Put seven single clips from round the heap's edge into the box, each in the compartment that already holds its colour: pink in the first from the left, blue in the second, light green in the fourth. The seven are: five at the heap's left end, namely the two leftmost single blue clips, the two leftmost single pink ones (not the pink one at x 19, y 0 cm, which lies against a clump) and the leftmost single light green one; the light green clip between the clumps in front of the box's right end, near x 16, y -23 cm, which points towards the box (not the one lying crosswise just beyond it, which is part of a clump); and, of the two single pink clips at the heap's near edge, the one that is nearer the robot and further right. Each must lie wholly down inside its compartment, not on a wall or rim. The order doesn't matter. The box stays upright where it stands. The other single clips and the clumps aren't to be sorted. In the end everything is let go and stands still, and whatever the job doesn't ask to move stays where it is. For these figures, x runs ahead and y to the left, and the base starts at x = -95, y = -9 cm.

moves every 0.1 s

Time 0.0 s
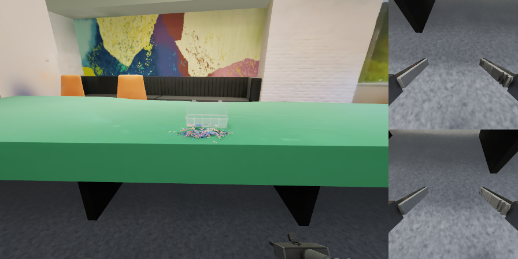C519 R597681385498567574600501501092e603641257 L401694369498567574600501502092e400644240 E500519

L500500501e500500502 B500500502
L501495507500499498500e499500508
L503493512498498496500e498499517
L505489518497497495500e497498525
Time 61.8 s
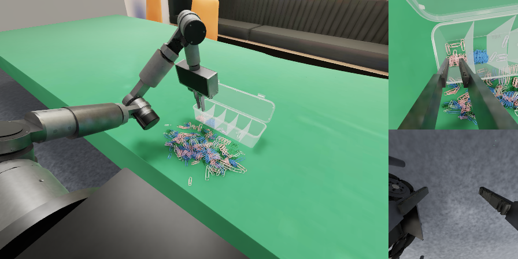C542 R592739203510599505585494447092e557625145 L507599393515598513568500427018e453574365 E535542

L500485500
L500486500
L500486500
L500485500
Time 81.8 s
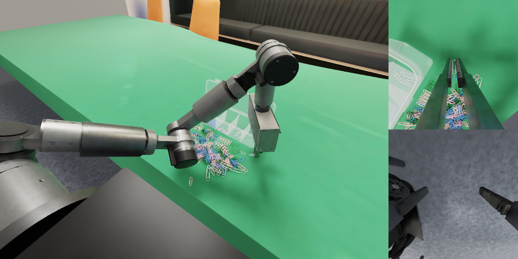C542 R592739203510599505585494447092e557625145 L551607340515599498495499400007e490578333 E535542

L500486500500483499500
L500486500501483499500
L500486500501483499500
L500486500500482499500
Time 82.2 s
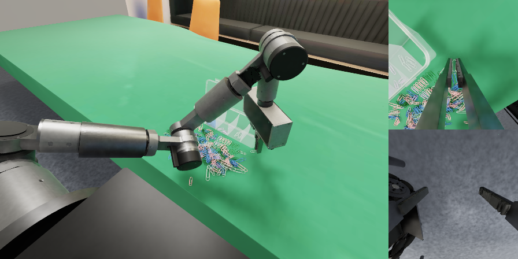C542 R592739203510599505585494447092e557625145 L550602340516599504521500402007e493576330 E535542

L500486499500482499500
L500485499501483499500
L500486499501483499500
L500486500500482498500e503489499
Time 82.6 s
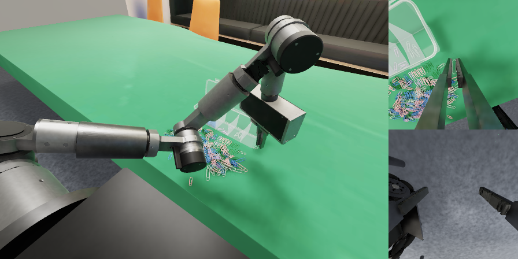C542 R592739203510599505585494447092e557625145 L551596339516598509547500412007e495573327 E535542

L500486500500482498500e502488501
L500485500501483499500
L500485500501483499500
L500491499500491500500
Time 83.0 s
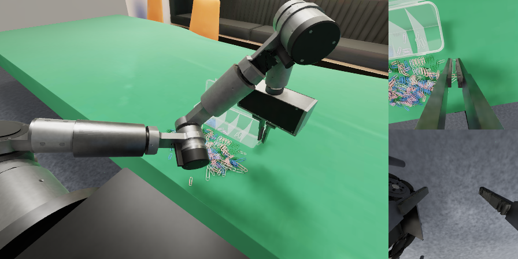C542 R592739203510599505585494447092e557625145 L550590340515598513567500426007e497569326 E535542

L500498500
hold
hold
hold
L498501509e496500507
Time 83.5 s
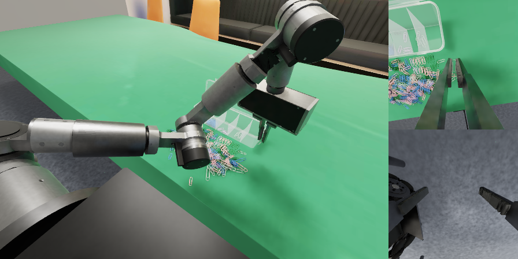C542 R592739203510599505585494447092e557625145 L550590340515598513567500426007e496568328 E535542

L493504532501501500500e486499526
L485506556e474495545
L477504568e465491553
L475501561e465489545
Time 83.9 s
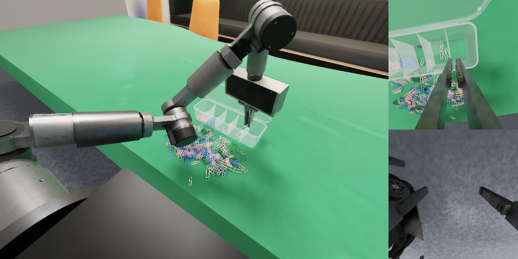C542 R592739203510599505585494447092e557625145 L543592362515598514566500425007e486566342 E535542

L481499542500498500500e474491530
L492499517e489496512
L499499503
hold
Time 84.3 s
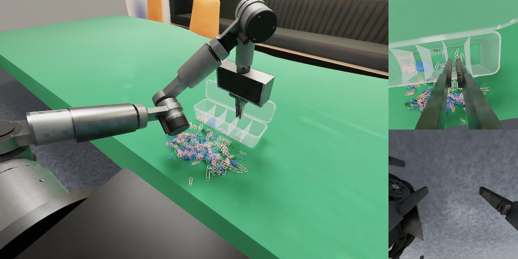C542 R592739203510599505585494447092e557625145 L540592370514598514568501426007e481564349 E535542

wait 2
L502504498
L504508496500501500500
L503512497
L501513499
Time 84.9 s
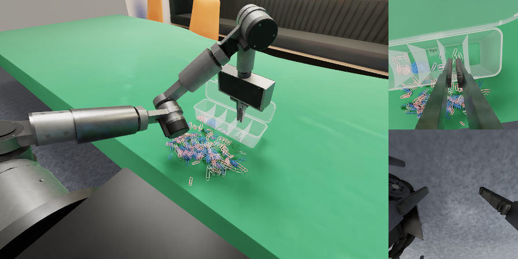C542 R592739203510599505585494447092e557625145 L541596368514598513567500425007e481567348 E535542

L500514500e502516494
L500515500e503517493
L500510499
L500510500
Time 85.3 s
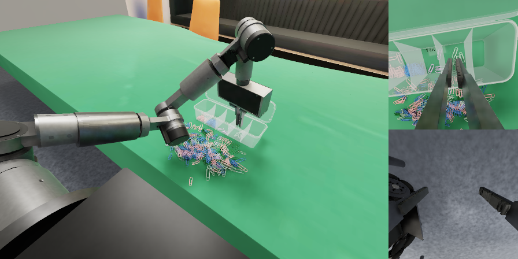C542 R592739203510599505585494447092e557625145 L541601369514598513567500426007e481572347 E535542

L500512500
L500514499
L500514500
L500510500
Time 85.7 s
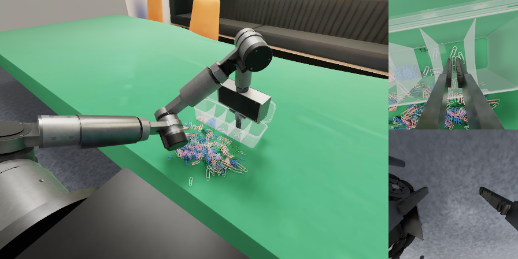C542 R592739203510599505585494447092e557625145 L541606368515598513566500425007e481576346 E535542

L499507500e502509494
L500507500e503509493
L500505499499500500511
L500501500499500500511
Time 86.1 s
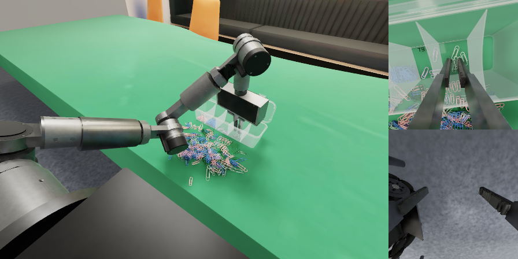C542 R592739203510599505585494447092e557625145 L541608369514598513567500426015e481579345 E535542

L500500501500500500506
hold
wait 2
L500494500
L500488500
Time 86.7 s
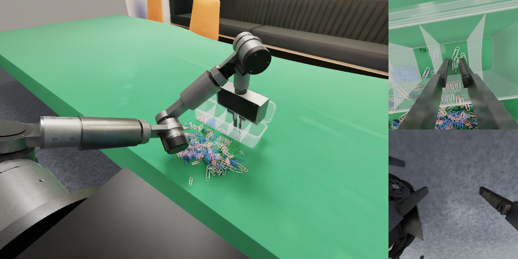C542 R592739203510599505585494447092e557625145 L541607369515598513567500426018e481577345 E535542

L500485500
L500485500
L500489500
L500489500
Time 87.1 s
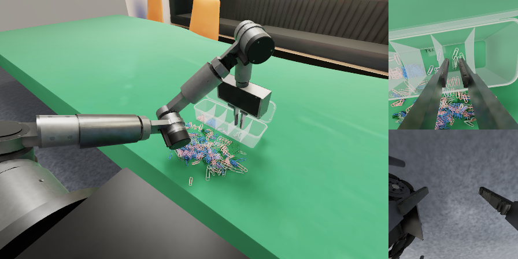C542 R592739203510599505585494447092e557625145 L541601369515598513567500426018e482573345 E535542

L500487500e506492495
L500485500e507491494
L501485499
L501488500
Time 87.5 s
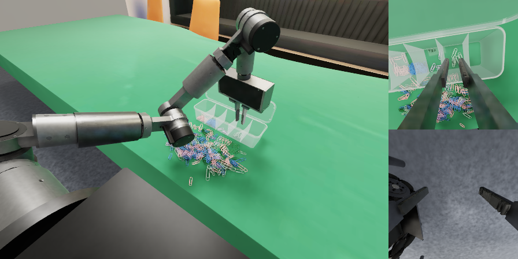C542 R592739203510599505585494447092e557625145 L541596369515598513567500426018e484569344 E535542

L500490500
L500489500
L500492500
L500497500
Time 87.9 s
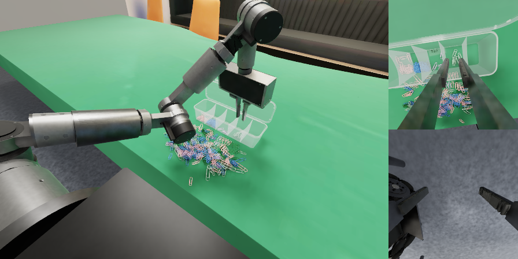C542 R592739203510599505585494447092e557625145 L541593369515598513567500426018e485567344 E535542

hold
hold
L500499500501502499500e499501501
L502495497502508498500e497500504
L505492494504517498500e494498507
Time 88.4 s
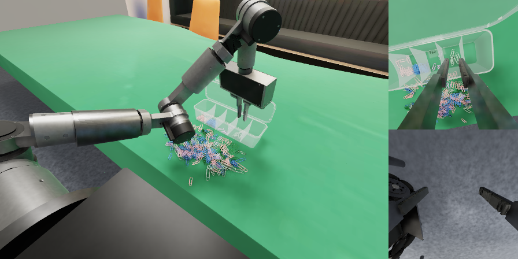C542 R592739203510599505585494447092e557625145 L542591367518598514560500420018e484567345 E535542

L506489489506525498500e491498511
L505488483508532498500e488498513
L502490477510538499500e485498516
L497495470511543501500e483498517
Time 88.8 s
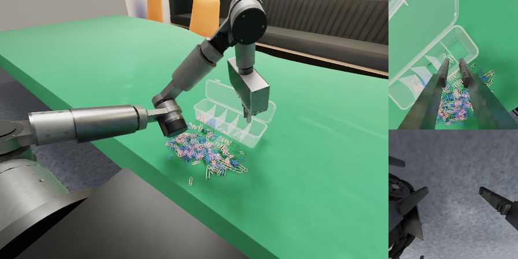C542 R592739203510599505585494447092e557625145 L544587359527595514512511401018e479566350 E535542

L490501463511547503500e481498517
L481508457511550505500e480497517
L471516454511551508500e479497517
L461523454509550511500e479496516
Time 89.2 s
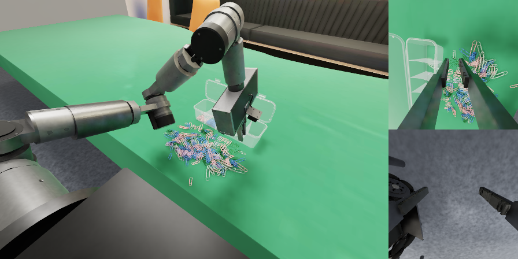C542 R592739203510599505585494447092e557625145 L534591340526596508440523423018e471564357 E535542

L453527456507549513500e480496514
L447528461505546513500e481497513
L442528465503543514500e481497512
L443525472502536513500e484497509
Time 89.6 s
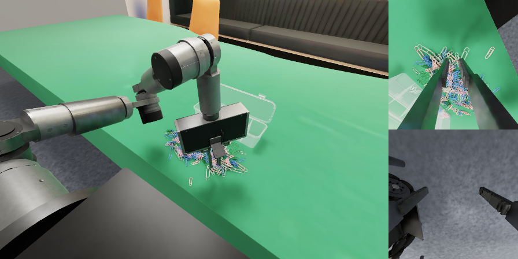C542 R592739203510599505585494447092e557625145 L512603324510599502403510479018e463563362 E535542

L449519478501529511500e487497507
L460514485500522509500e490498505
L476508492499513506500e494499503
L490503497499504502500e497500501
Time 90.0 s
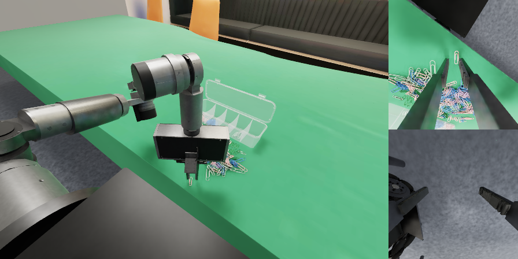C542 R592739203510599505585494447092e557625145 L498608318500600500400500506018e459562364 E535542

L498500499
hold
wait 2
L497505498
L495508497
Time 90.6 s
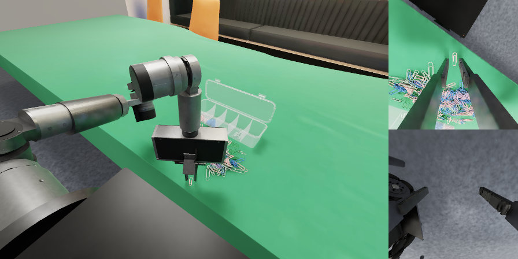C542 R592739203510599505585494447092e557625145 L497609318500600500400500506018e459564364 E535542

L497506498e509523493
L499505499e512528490
L500507498
L499505499
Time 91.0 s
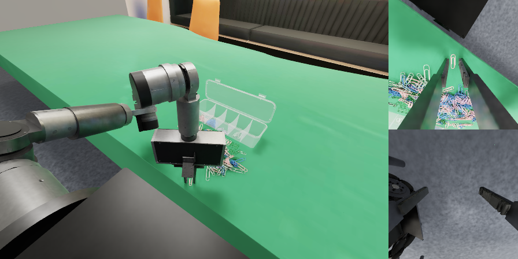C542 R592739203510599505585494447092e557625145 L497611317499600499400499506018e461572362 E535542

L499503500e510520490
L500502500500500500489e510519490
L500501498500500500489
L500500499500500500495
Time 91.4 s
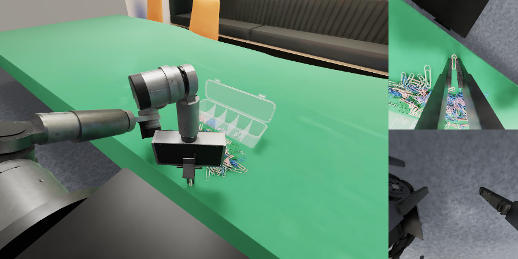C542 R592739203510599505585494447092e557625145 L497612318500600500400500505007e463576360 E535542

hold
hold
hold
L500495501
L501490503
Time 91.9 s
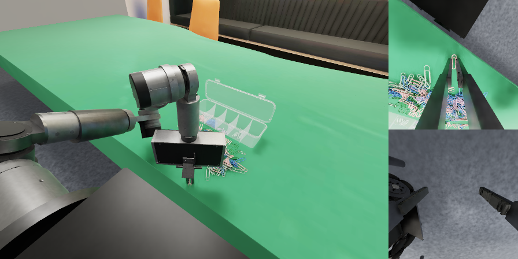C542 R592739203510599505585494447092e557625145 L497611318500600500400500506007e464576359 E535542

L501487501500493499500e511504492
L500487499500486499500e512506491
L500489497499485499500
L499488499499485498500
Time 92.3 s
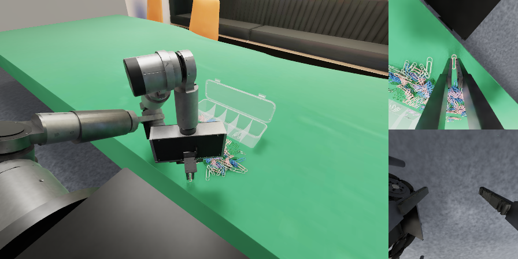C542 R592739203510599505585494447092e557625145 L497606318501600499401501486007e467575358 E535542

L499493500500492498500
L500498500e503503497
Le504504496
hold
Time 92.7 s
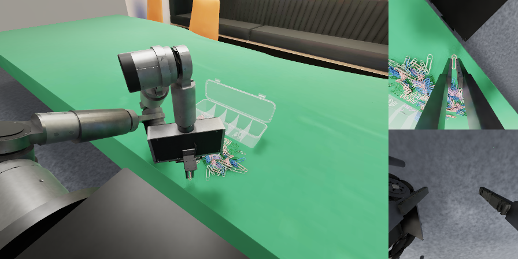C542 R592739203510599505585494447092e557625145 L497605318502600500402502482007e467575358 E535542

hold
hold
L503498503499496500500e499499501
L511496511499484500500e496496504
L521494523498469499500e491492507
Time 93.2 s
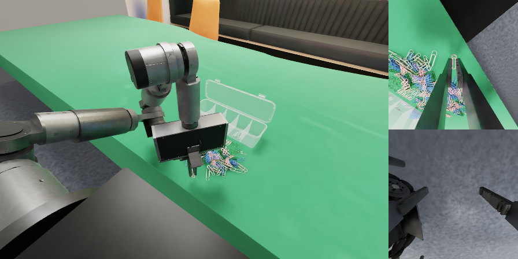C542 R592739203510599505585494447092e557625145 L500604321502600498406502465007e466573359 E535542

L529491538498457497500e486489511
L532488553498447496500e483486512
L530485568498440495500e480484513
L524484580498437494500e478483513
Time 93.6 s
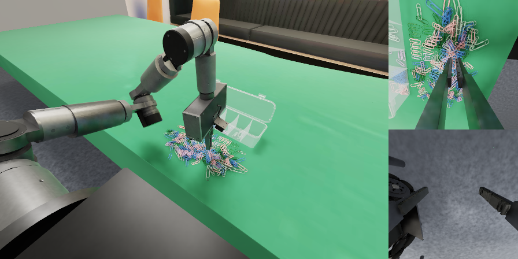C542 R592739203510599505585494447092e557625145 L513599345510600500462504408007e459568364 E535542

L514484587498437493500e477483512
L503484588499440493500e478483510
L492485583499446494500e480484508
L486486572499454495500e483486506
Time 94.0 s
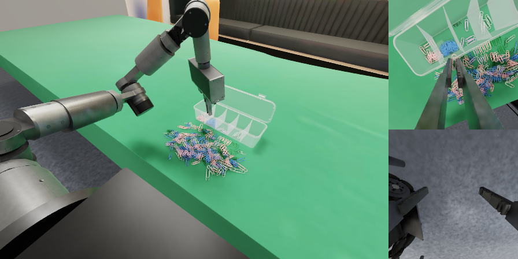C542 R592739203510599505585494447092e557625145 L513593380515598509546501411007e450561368 E535542

L485490552500467496500e488490504
L489494532500481497500e492494503
L496498512500493499500e497497501
hold
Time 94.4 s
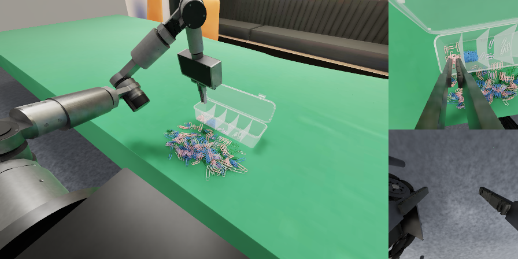C542 R592739203510599505585494447092e557625145 L509591392515598513566499425007e447559369 E535542

hold
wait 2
L500505500
L499511500
L499515500
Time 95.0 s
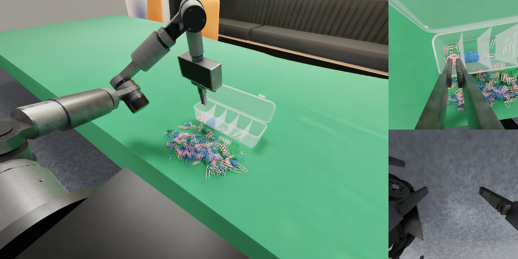C542 R592739203510599505585494447092e557625145 L509594392515598513566499425007e446561369 E535542

L500515500e507521496
L500512500e510521495
L500513499500499500500
L500514500
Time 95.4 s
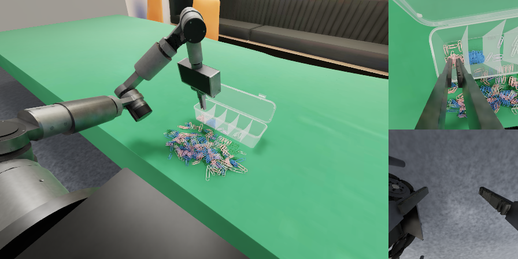C542 R592739203510599505585494447092e557625145 L509599392515598513567500426007e448568368 E535542

L500515500
L499514500
L499512500e505515495
L500510500e507514494
